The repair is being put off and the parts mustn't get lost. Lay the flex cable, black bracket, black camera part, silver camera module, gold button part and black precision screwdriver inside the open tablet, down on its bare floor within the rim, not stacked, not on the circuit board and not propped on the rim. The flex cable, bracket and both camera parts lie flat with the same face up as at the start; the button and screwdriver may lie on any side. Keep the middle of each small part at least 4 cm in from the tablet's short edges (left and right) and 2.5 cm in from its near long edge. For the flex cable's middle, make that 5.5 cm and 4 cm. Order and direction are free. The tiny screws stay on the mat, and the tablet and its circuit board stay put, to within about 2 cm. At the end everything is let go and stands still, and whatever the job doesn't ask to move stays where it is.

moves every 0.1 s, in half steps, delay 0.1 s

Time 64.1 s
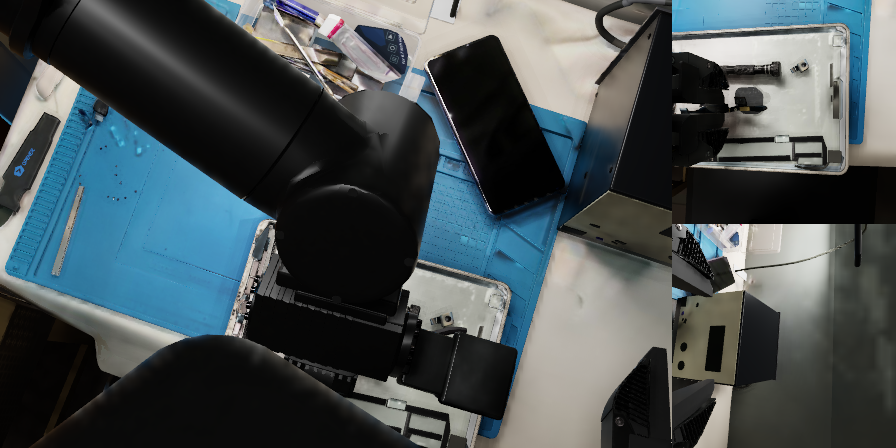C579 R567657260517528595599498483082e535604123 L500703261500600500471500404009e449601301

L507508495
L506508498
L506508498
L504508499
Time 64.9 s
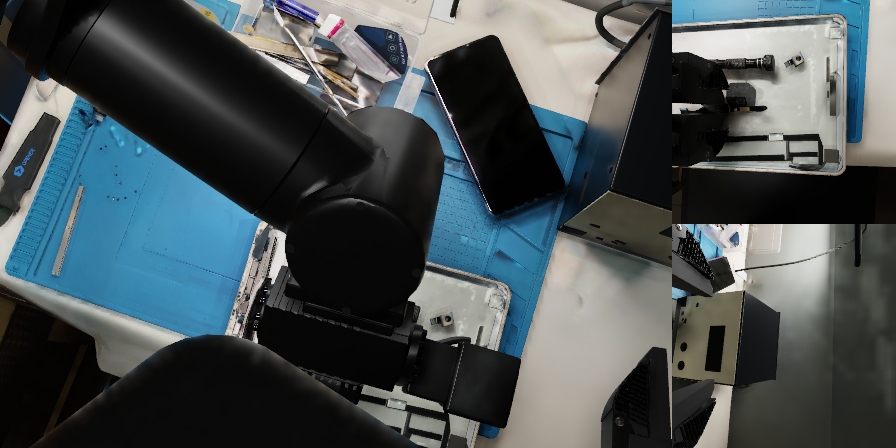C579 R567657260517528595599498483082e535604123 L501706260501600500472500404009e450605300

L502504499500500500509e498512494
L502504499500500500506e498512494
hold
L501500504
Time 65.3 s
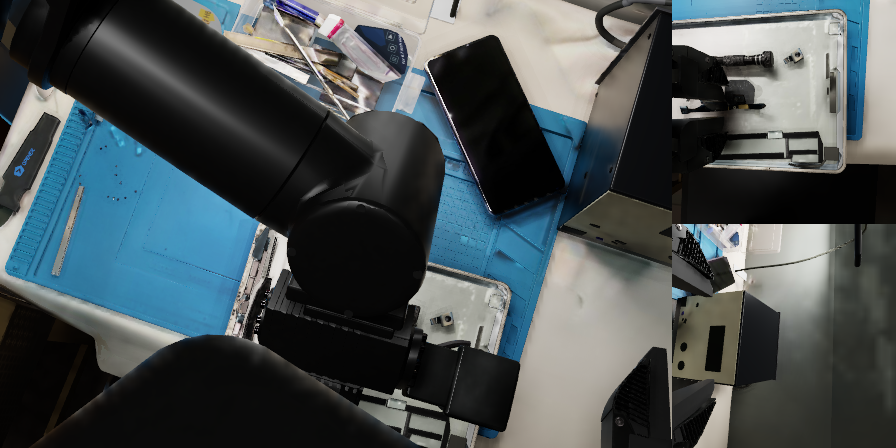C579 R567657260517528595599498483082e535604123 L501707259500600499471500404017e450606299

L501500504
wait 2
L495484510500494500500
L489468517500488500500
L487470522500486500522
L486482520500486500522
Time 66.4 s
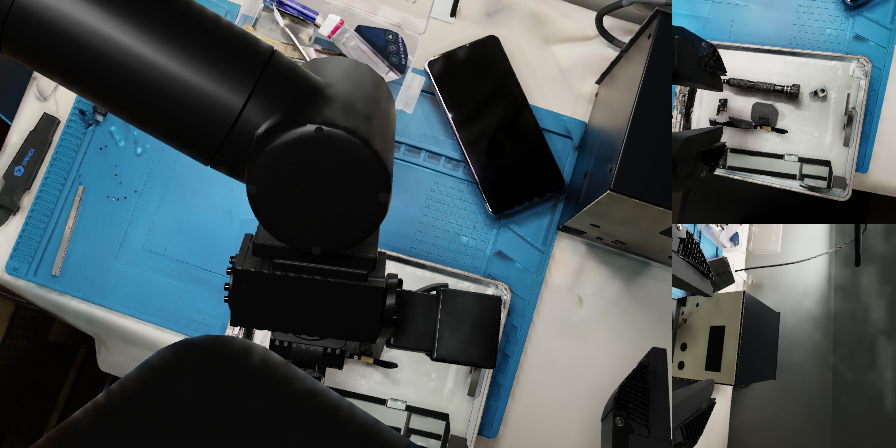C579 R567657260517528595599498483082e535604123 L496701266500600500487500401038e441602302

L488492513500490500500
L485492518500488500500
L482492521500486500500
L483492523500484500500e465502498
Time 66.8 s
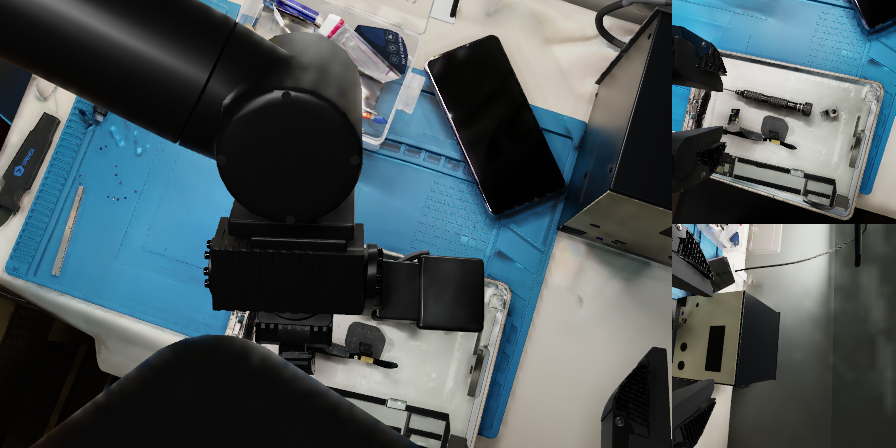C579 R567657260517528595599498483082e535604123 L493699269499600500495500400038e436600302

L484494521500484500500e464502496
L488496513500488500500
L487496516500488500500
L484496519500486500500
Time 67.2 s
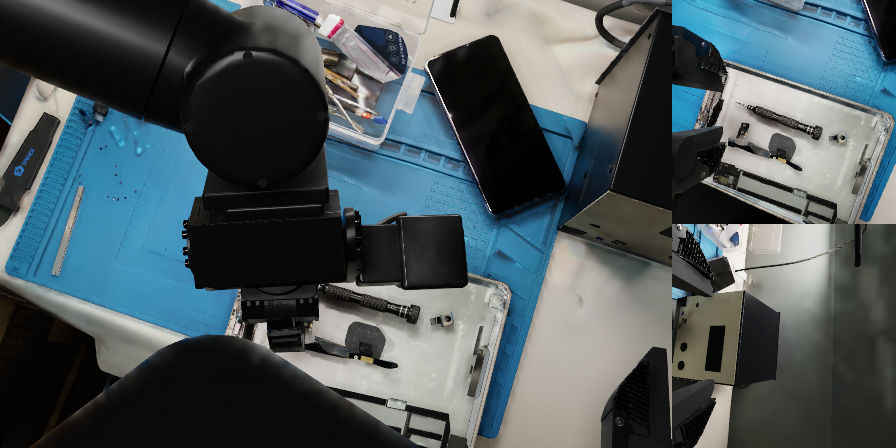C579 R567657260517528595599498483082e535604123 L490698273499600501505501400038e430600302

L483496523500486500500
L484496521500486500500
L485494523500484500500
L487496518502488499500
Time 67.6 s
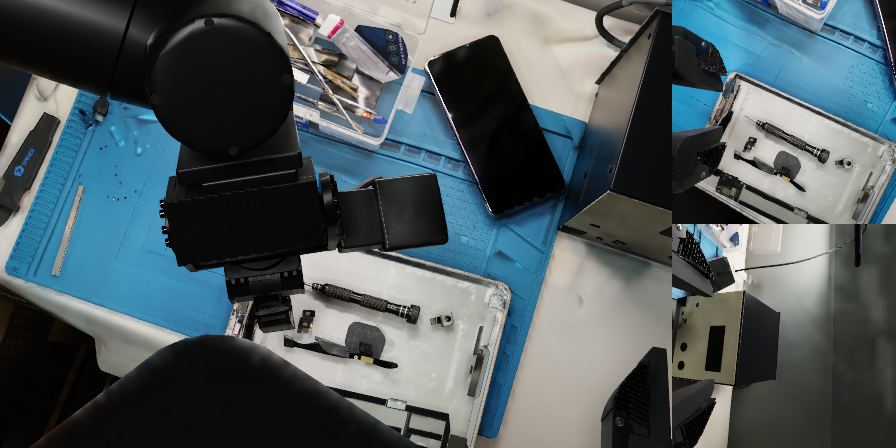C579 R567657260517528595599498483082e535604123 L486697278499600501515501401038e424599301

L488498519502488499500
L484498519500488500500
L483496523500486500500
L484496525500484500500
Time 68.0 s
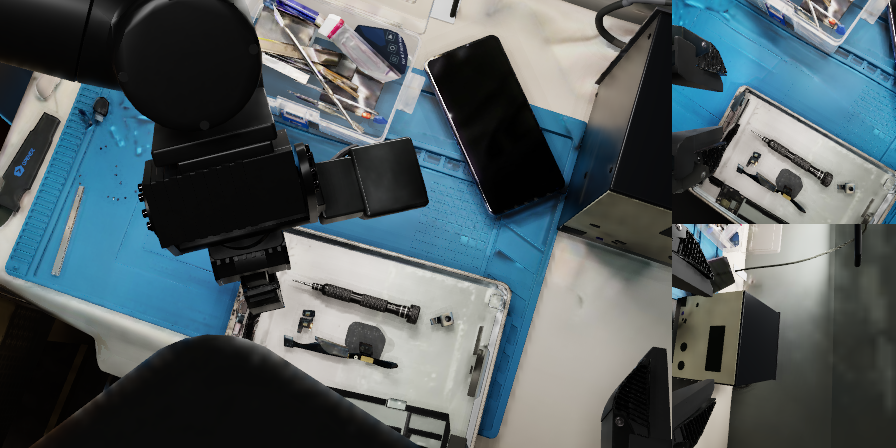C579 R567657260517528595599498483082e535604123 L483697282499600501524502403038e420598300

L484498525500484500500
L488498519500488500500
L487498518500488500500
L484498521500486500500e473504491
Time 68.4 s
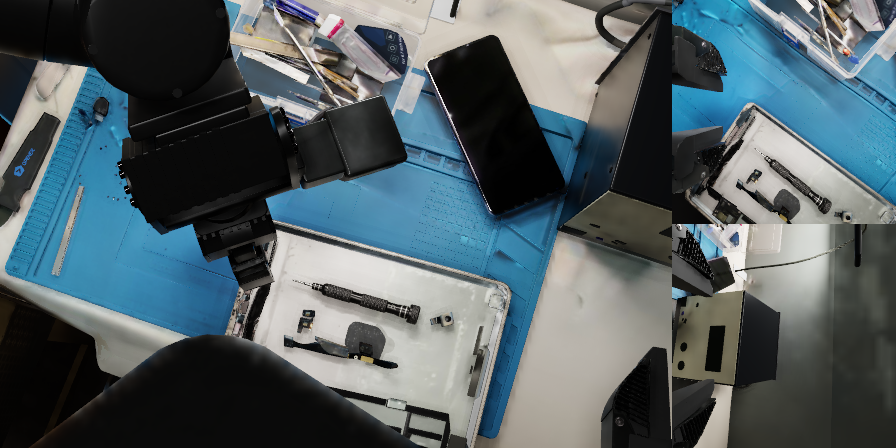C579 R567657260517528595599498483082e535604123 L480697286498600501533502406038e415597299

L482500526502484499500e472504489
L482500521500484500500
L482500521500484500500
L488500519500488500500
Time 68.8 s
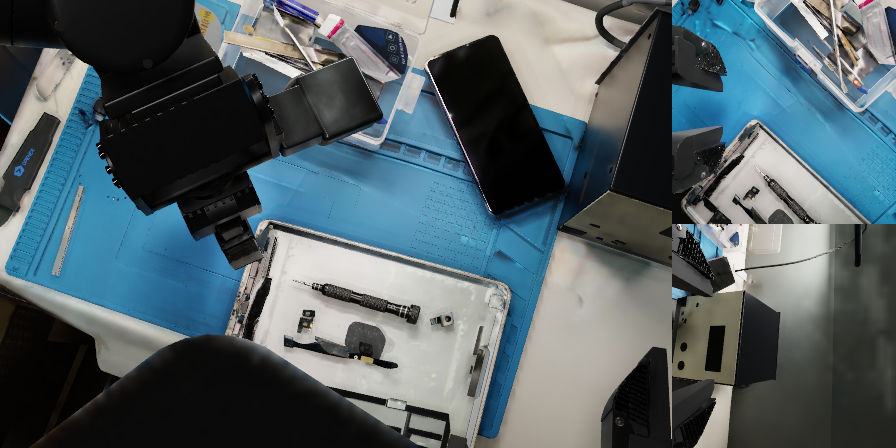C579 R567657260517528595599498483082e535604123 L476697290498600501543502410038e411597298

L488500519500488500500
L486498520500486500500
L482500526502484499500
L482500526502484499500
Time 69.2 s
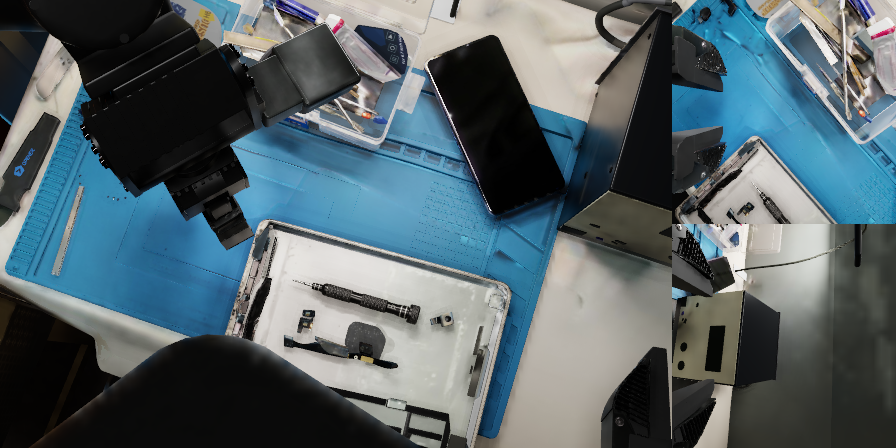C579 R567657260517528595599498483082e535604123 L473697294498600501551502414038e407596296

L482500526500484500500
L487500518500488500500
L488500519502488499500
L484500521500486500500
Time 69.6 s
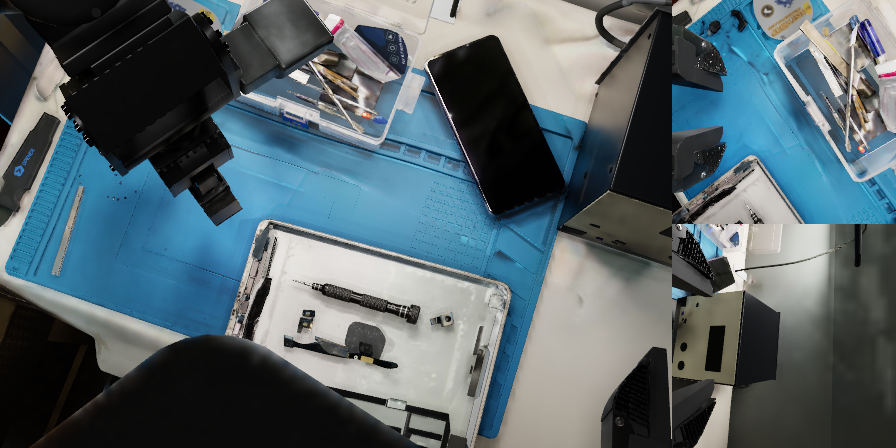C579 R567657260517528595599498483082e535604123 L470697299497600502559503419038e404595295

L481502524500484500500
L484502525500484500500
L483500523500484500500
L488500519501488497500e486506490
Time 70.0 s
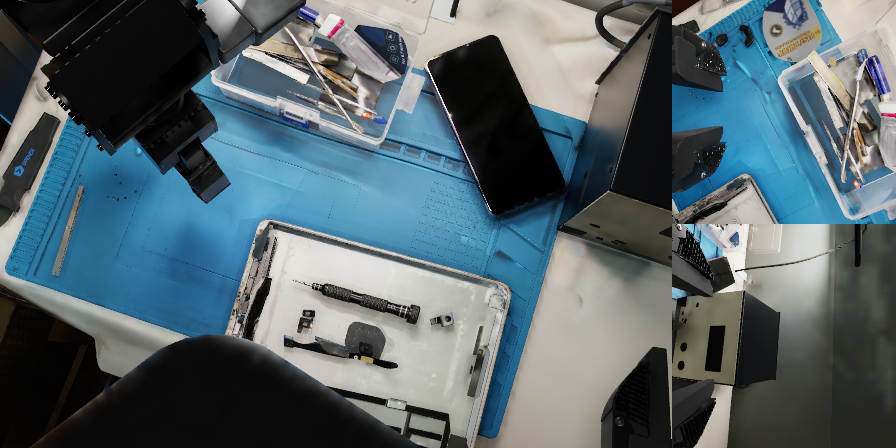C579 R567657260517528595599498483082e535604123 L466697303497600502567503426038e401595294

L488500519502488499500e486506490
L484504519500486500500
L483504523500484500500
L481502524500484500500
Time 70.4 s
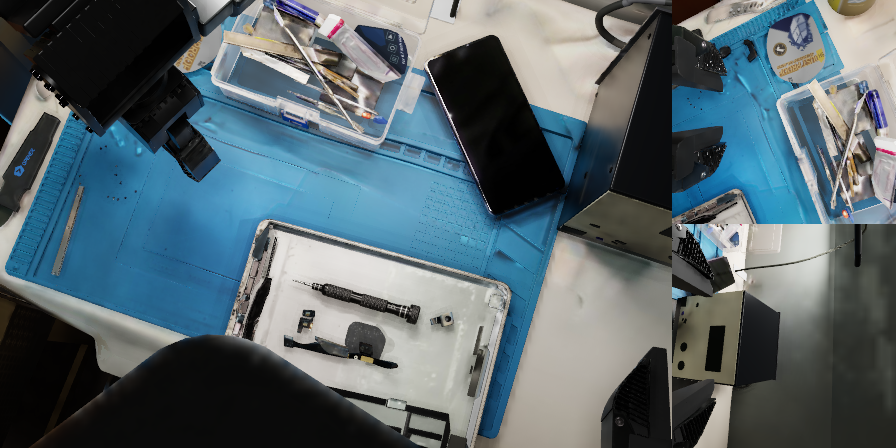C579 R567657260517528595599498483082e535604123 L463697307497600502573504432038e399595292

L483502523500484500500
L487502518500488500500
L487504518500488500500
L484504521500486500500
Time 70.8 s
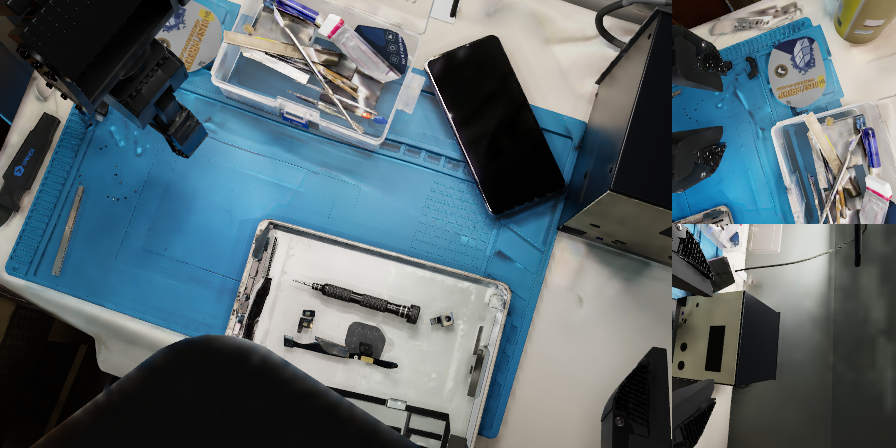C579 R567657260517528595599498483082e535604123 L460698311496600502579504439038e397595291

L481504524500484500500
L484504521500484500500
L485504518500486500500
L485504518502488499500
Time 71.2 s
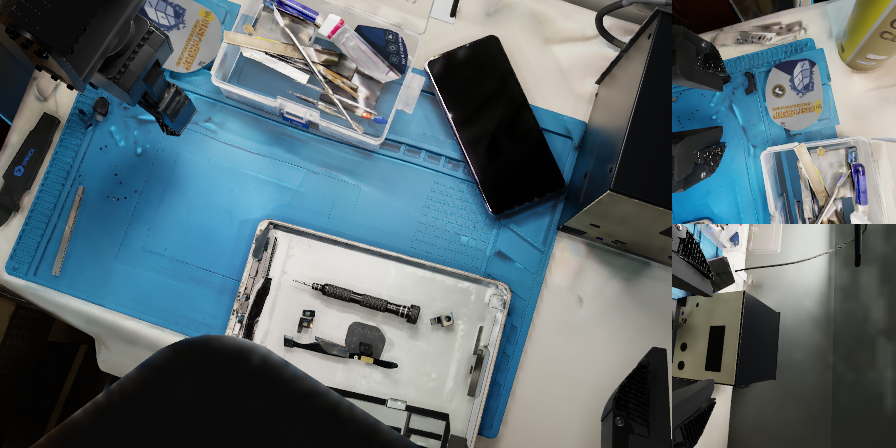C579 R567657260517528595599498483082e535604123 L456699316496600502585505448038e396594290

L487504518502488499500
L488504515500490500500
L490504512500492500500
L492504512499492498500
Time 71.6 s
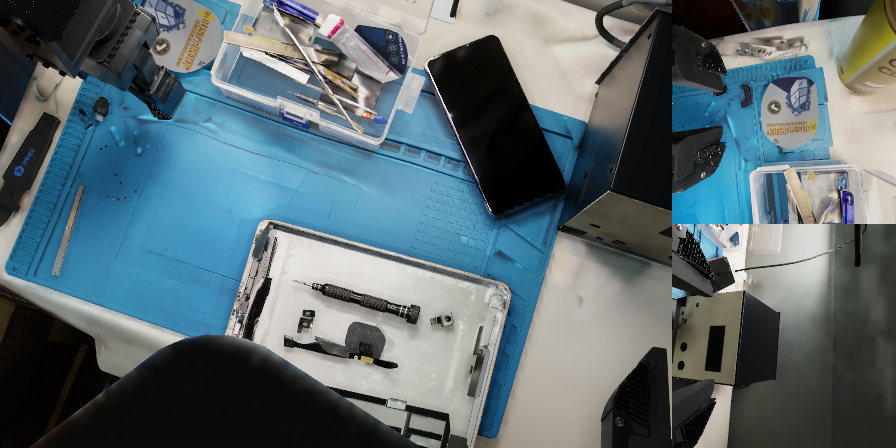C579 R567657260517528595599498483082e535604123 L453699319496600502589505454038e395594290

L493504511499492498500
L493504511500492500500
L495504508500494500500
L495504508500494500500
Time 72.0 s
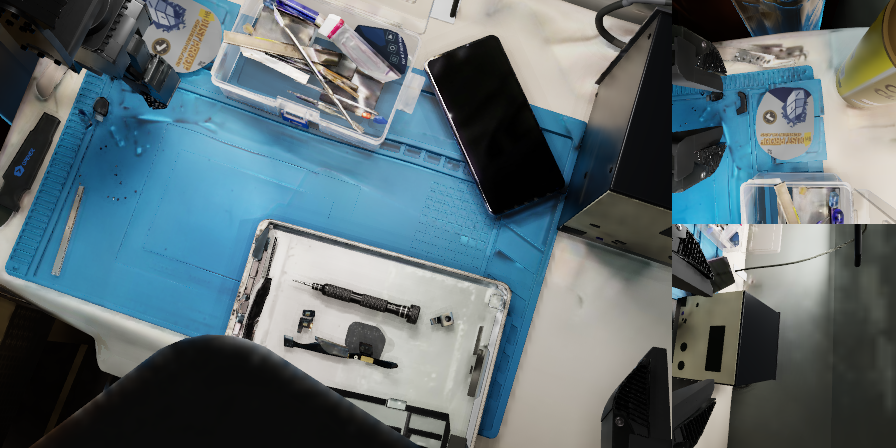C579 R567657260517528595599498483082e535604123 L452700321496600502591505458038e395594289

L495502508500494500500
L495502508500494500500
L496502506
L496504506500496500500
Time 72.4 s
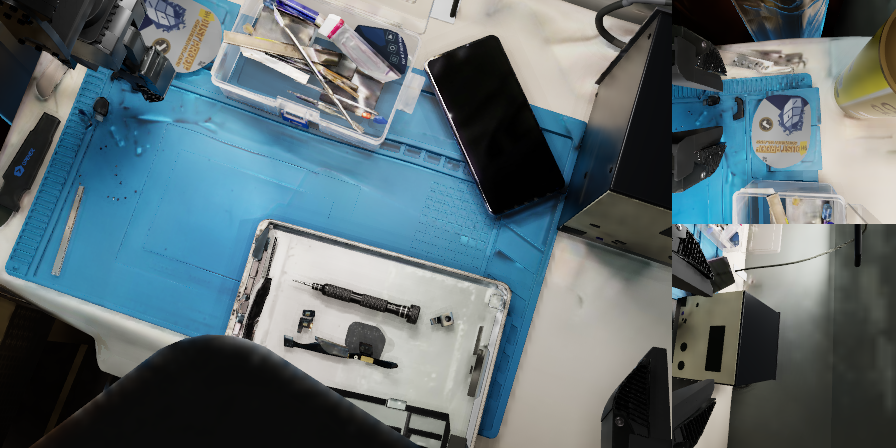C579 R567657260517528595599498483082e535604123 L451701322495600502592505461038e395595289

L496506506
L496506506500496500500
L496506506
L498508507500496500500
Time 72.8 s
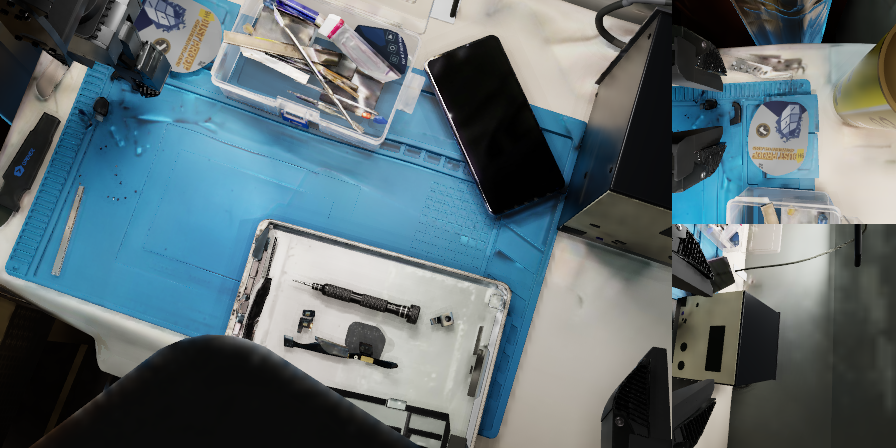C579 R567657260517528595599498483082e535604123 L449701323495600502593505463038e395595289

L498508505e499512496
L501506502e499510496
hold
hold
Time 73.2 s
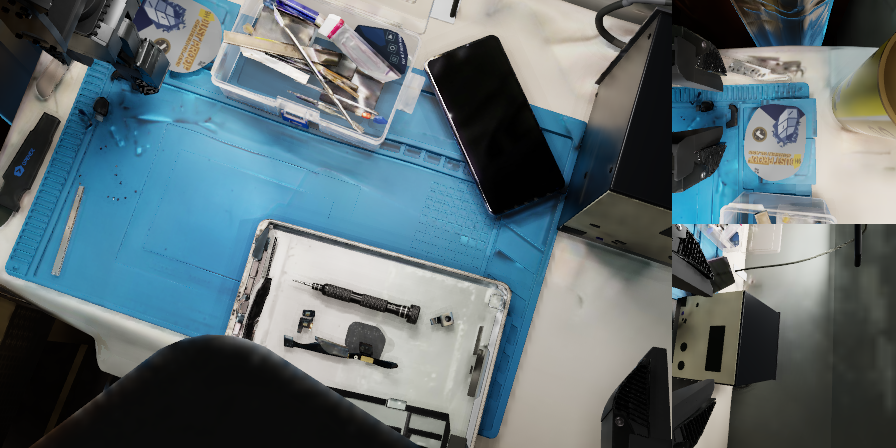C579 R567657260517528595599498483082e535604123 L449703324495600502594505465038e395596289

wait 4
L504504499
L506508498
L507510497
L506510498
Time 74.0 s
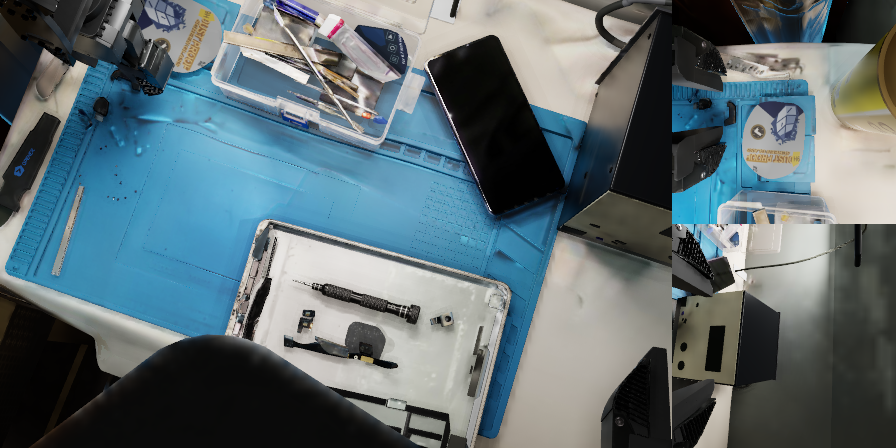C579 R567657260517528595599498483082e535604123 L450703324495600502593505465038e395597289

L506510498
L504508499500502500500
L501508497
L499510498
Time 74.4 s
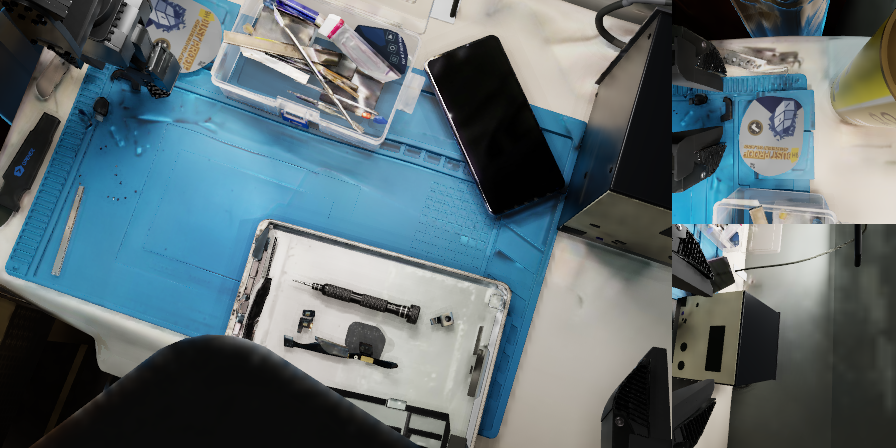C579 R567657260517528595599498483082e535604123 L451705324495600502593505464038e397598290

L499512498
L499510498
L497510499
L497508499
